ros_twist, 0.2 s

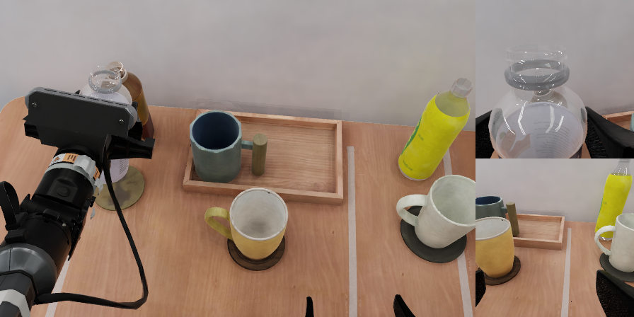R 175 -123 131, 93 14 -34, 15 -99 1, 100. L 387 231 193, 95 8 -29, 3 -98 -17, 69. Camera 2 -6 703, 54 8 -84, 14 -99 0

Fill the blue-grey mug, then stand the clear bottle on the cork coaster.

right_twist: {linear: {x: 0.000, y: 0.000, z: 0.000}, angular: {x: 0.00, y: 0.00, z: 0.00}}
right_gripper: {position: 0.100}
left_twist: {linear: {x: -0.007, y: -0.237, z: -0.009}, angular: {x: 0.07, y: 0.32, z: -0.45}}
left_gripper: {position: 0.028}
